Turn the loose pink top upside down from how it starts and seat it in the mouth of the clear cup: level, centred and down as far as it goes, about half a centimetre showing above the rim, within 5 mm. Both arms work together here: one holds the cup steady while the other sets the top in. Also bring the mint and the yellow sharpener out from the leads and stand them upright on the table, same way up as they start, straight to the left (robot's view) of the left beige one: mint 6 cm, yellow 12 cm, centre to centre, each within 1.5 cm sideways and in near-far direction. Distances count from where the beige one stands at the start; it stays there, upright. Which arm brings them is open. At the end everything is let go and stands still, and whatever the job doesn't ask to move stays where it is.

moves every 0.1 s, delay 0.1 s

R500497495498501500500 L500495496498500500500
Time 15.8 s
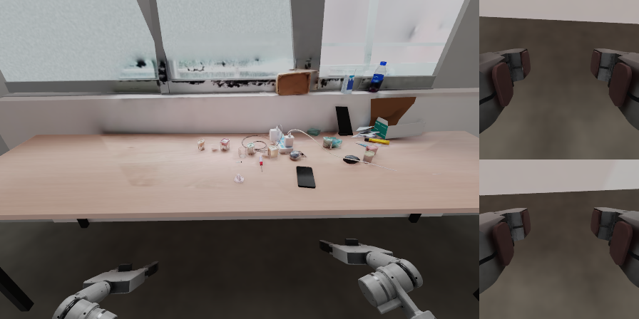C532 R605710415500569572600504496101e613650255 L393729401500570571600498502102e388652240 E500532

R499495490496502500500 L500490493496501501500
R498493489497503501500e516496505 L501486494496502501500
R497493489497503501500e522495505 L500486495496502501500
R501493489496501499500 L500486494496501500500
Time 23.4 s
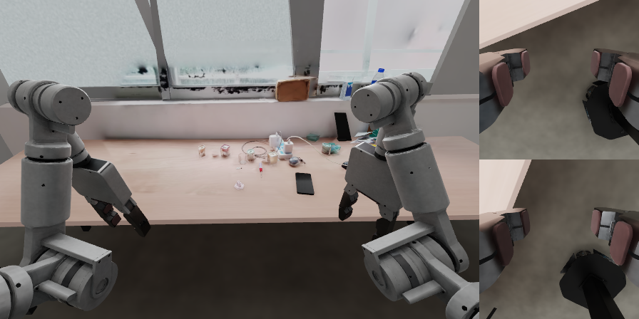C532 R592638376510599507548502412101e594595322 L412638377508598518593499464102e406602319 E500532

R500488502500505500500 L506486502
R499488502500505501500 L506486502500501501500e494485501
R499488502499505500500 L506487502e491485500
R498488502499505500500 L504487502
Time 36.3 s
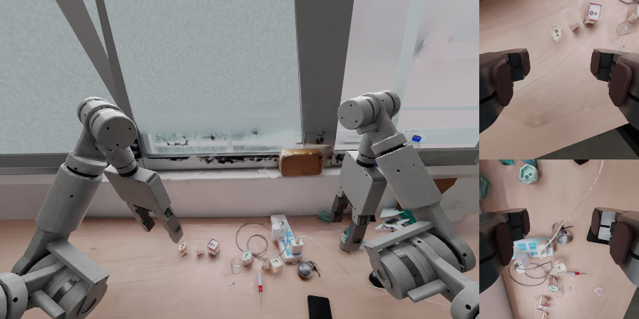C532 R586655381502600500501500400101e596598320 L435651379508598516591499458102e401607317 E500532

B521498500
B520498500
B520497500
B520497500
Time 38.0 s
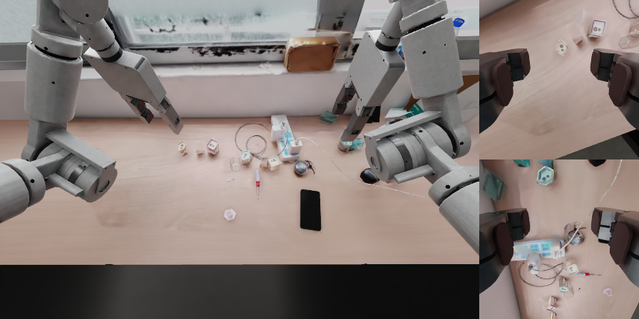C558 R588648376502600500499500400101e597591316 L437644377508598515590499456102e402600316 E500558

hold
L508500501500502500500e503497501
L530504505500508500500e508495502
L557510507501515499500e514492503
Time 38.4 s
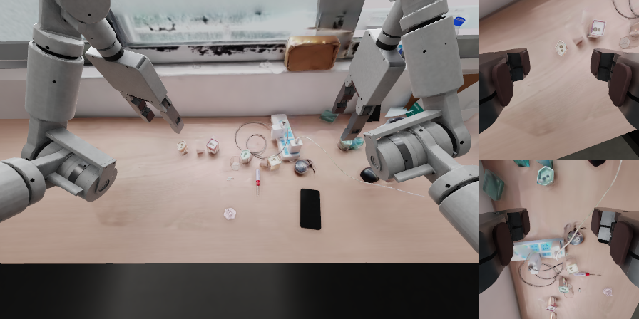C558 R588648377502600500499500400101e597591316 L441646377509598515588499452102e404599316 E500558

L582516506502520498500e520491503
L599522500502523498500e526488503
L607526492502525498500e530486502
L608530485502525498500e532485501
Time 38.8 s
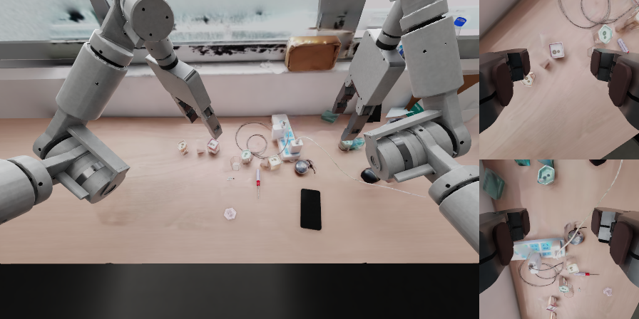C558 R588648376502600500499500400101e597591316 L482654378518597514567498426102e413594317 E500558

L603532479503523498500e532484500
L591532477503521498500e529486498
L576530479503518498500e527487497
L560525483503513498500e522489497
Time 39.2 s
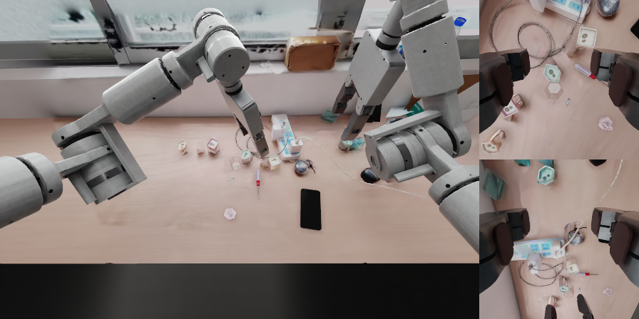C558 R588648376502600500499500400101e597591316 L518666369525596511544499410102e424589317 E500558

L543519488503510499500e516491497
L523511494502506499500e510494498
L508503498e503498499
hold
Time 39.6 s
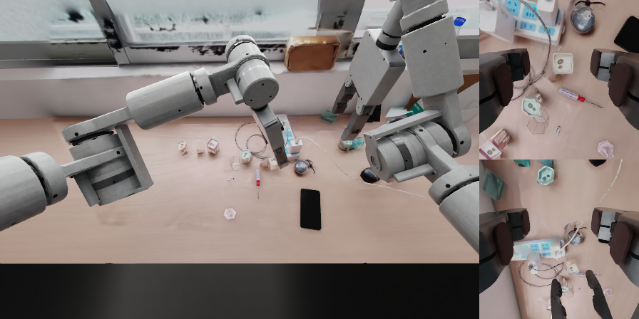C558 R588648376502600500499500400101e597591316 L533673365529595511532501405102e430586316 E500558

hold
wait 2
L500506499500500501470
L501512498500500500470
L501514498500500500507e502515493
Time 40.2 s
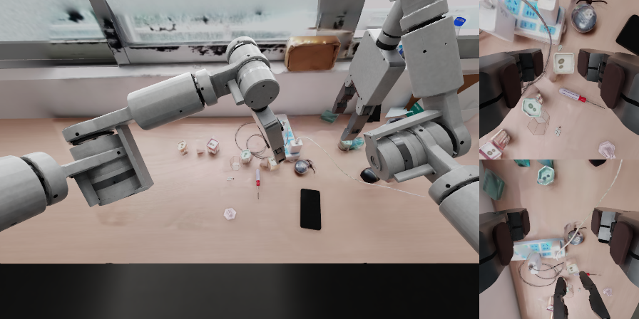C558 R588648376502600500499500400101e597591316 L534675365528595511532502405073e431587315 E500558

L501513497e505515492
L500513497
L501511497500500500508
L500510498
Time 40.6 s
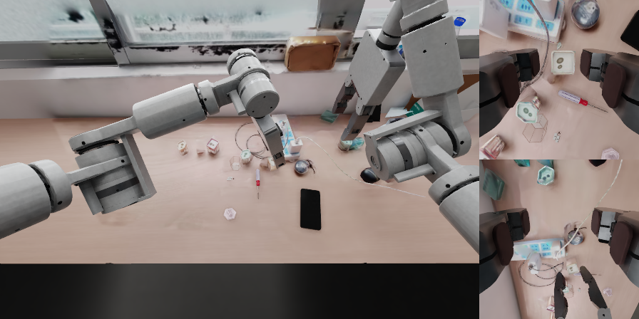C558 R588648376502600500499500400101e597591316 L534680364528595512532502405069e431591313 E500558

L500509498
L500508499500500500507
L500507500
L500506500
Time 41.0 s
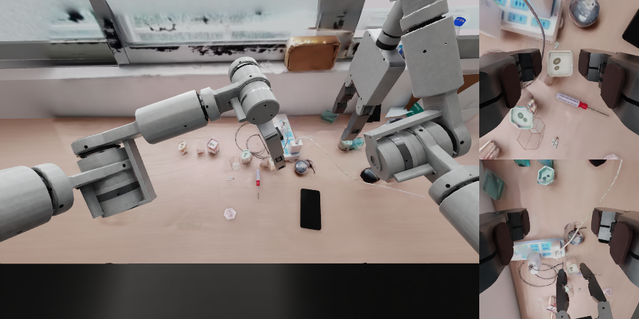C558 R588648376502600500499500400101e597591316 L534683364528595512532502405071e431593312 E500558

L500506500
L500505500
L500505500500500500505
L500504500
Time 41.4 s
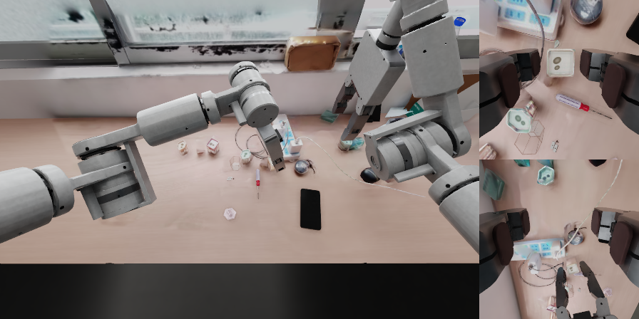C558 R588648376502600500499500400101e597591316 L534686364528595512532502405073e431594312 E500558

L499504500
L500503500500500500506
L500503500
L500502500
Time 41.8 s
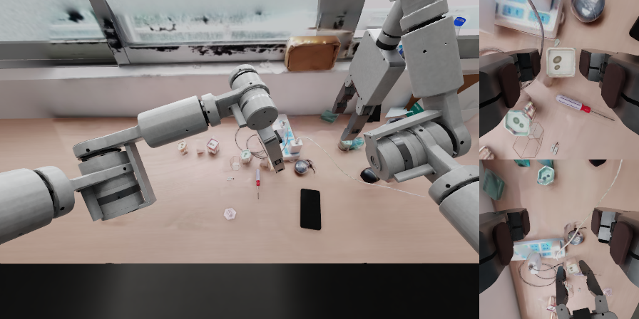C558 R588648376502600500499500400101e597591316 L534687364528595512532502405066e431594312 E500558

L500502500500500500507
L500502500e502504497
L500502499e502504497
L500502499500500500508
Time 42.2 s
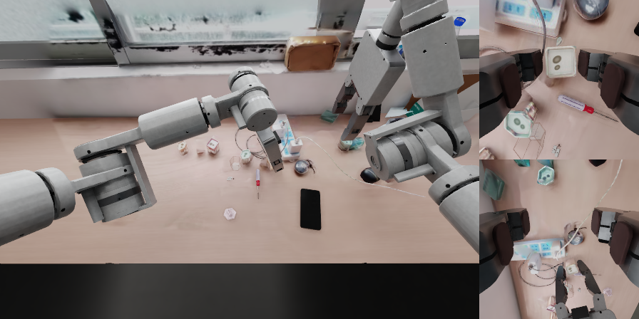C558 R588648376502600500499500400101e597591316 L533689365528595512532503405073e431595311 E500558

L500502500
L500502500
L500502500500500500506
L500502500
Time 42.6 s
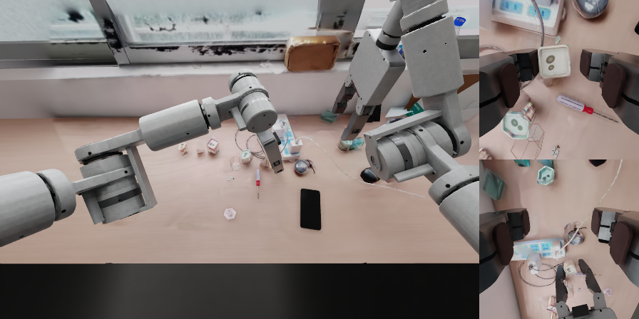C558 R588648376502600500499500400101e597591316 L534690364528595512532503405067e431596311 E500558

L500502500
L500501500
L500500500499500500491
L500500499
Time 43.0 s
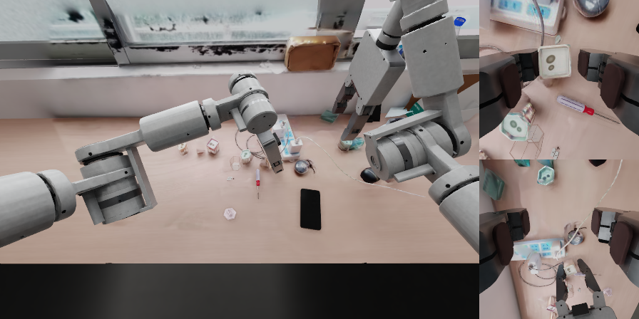C558 R588648376502600500499500400101e597591316 L533691364528595511532502405053e431596311 E500558

L499500500500500500506
L500500500500500500491
L501500500500500500494
L500500500
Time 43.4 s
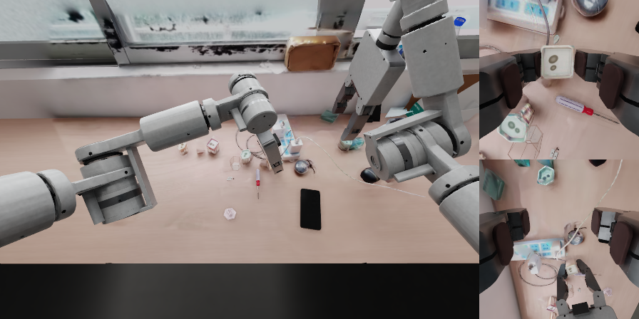C558 R588648376502600500499500400101e597591316 L534691364528595512532502405046e431596311 E500558

L500500500500500500511
hold
L500499500500500500511
L500500500500500500507
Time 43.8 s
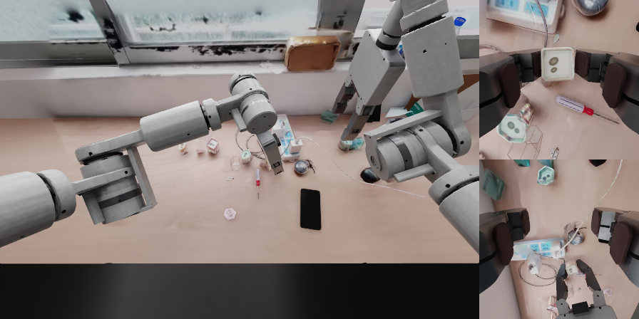C558 R588648376502600500499500400101e597591316 L534691364528595511532502405042e431596311 E500558

L500500500500500500506
hold
L501474502500500500506e498486507
L501426502500500500505e497460519
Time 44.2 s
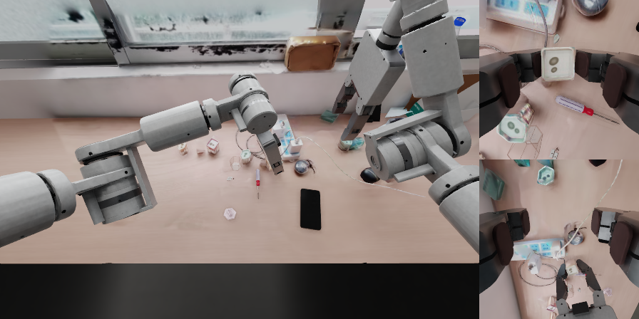C558 R588648376502600500499500400101e597591316 L533690363528595511532502405044e431594311 E500558

L500414502e497453520
L501453503e497475510
L501488502501500500505
L500500500500500500505
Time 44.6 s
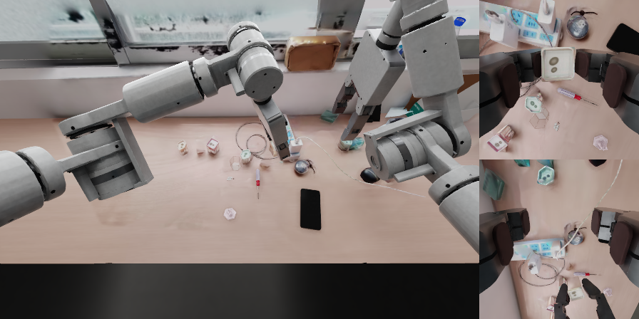C558 R588648376502600500499500400101e597591316 L534666364529595512532502405044e431582317 E500558

hold
hold
L494501502e495501502
L478505508499501500500e484503505
L457510516497501501500e469505509
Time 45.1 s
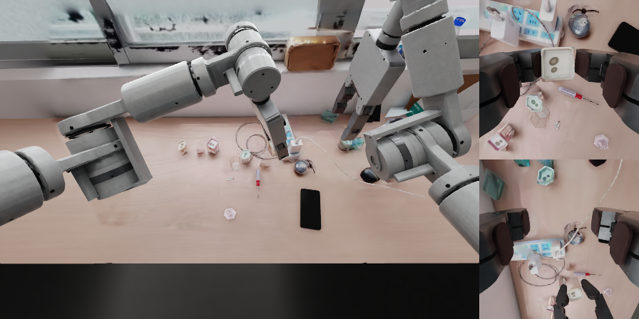C558 R588648376502600500499500400101e597591316 L531667365529595511531502405044e426583318 E500558

L437513523496501501500e456506511
L420513527497501501500e442506512
L406510528497501501500e430504510
L396504527497502500500e424501505
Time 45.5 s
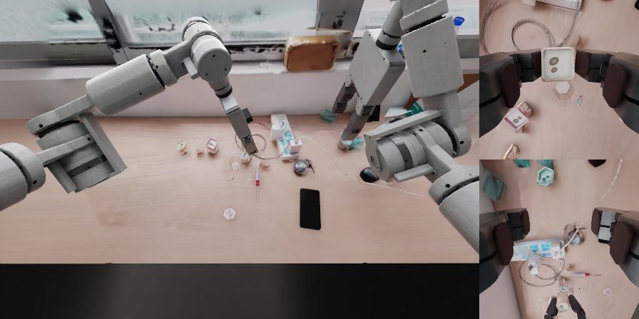C558 R588648376502600500499500400101e597591316 L500673375527596505528497404044e404585322 E500558

L390497525499502499500e418497499
L388490521500502499500e416493492
L389484515501503499500e420488486
L396478510502502499500e424485480
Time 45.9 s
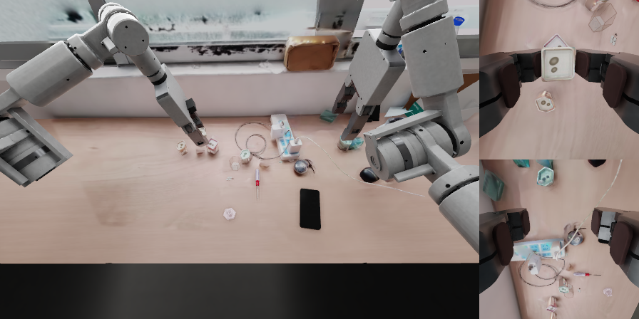C558 R588648376502600500499500400101e597591316 L455669383529596502522496403044e372583320 E500558

L404475505503502500500e431483477
L417474500504503500500e441483475
L432476497504503500500e452485476
L450481497503502500500e465487480
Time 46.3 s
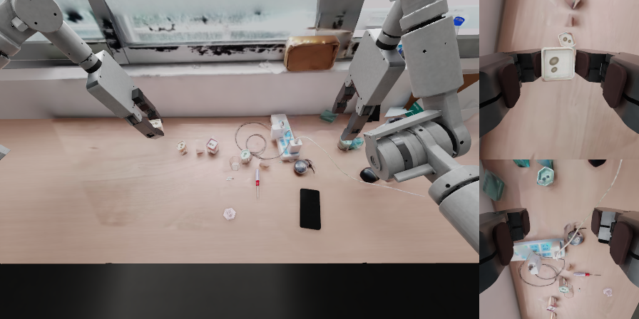C558 R588648376502600500499500400101e597591316 L423660384530595505518500402044e350578313 E500558

L471489498e480492488
L489495499e492497495
L498498500
hold
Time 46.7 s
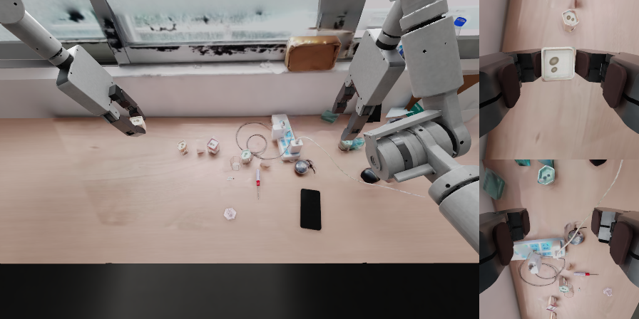C558 R588648376502600500499500400101e597591316 L412657384530595507517502401044e341576308 E500558

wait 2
L501521502e500510497
L501568505e502532491
L500604499e504548485
L498591490e503541485
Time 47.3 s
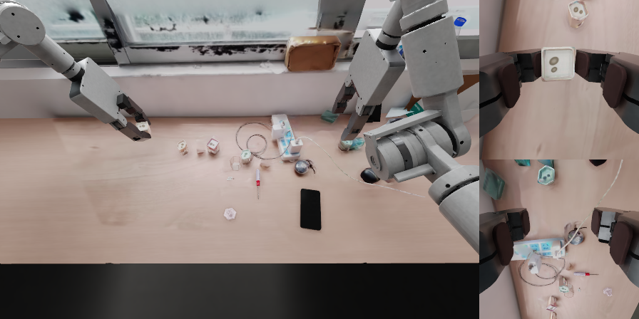C558 R588648376502600500499500400101e597591316 L413679386530595508517503402044e342583306 E500558

L499543491e500519491
L500510496
hold
hold
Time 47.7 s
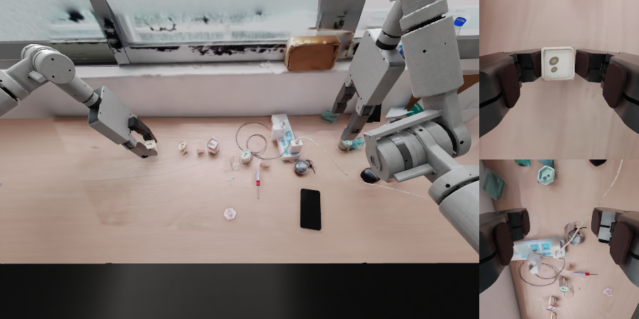C558 R588648376502600500499500400101e597591316 L412691383530595506517501401044e343591304 E500558

hold
L500500500500500500531
L500501500500500500531
L500494500500500500510
L500488500
L500485501
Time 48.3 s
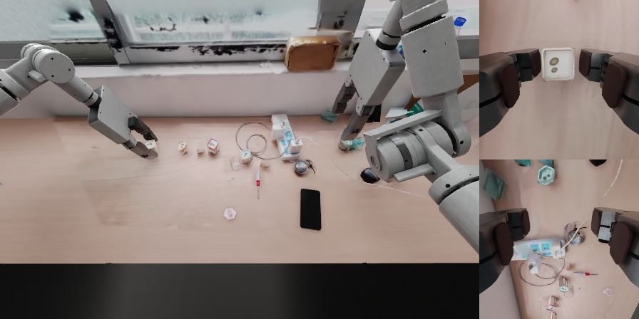C558 R588648376502600500499500400101e597591316 L413689383530595507517502401069e342590304 E500558

L500485501501500500506
L500485501
L500486500
L500485501
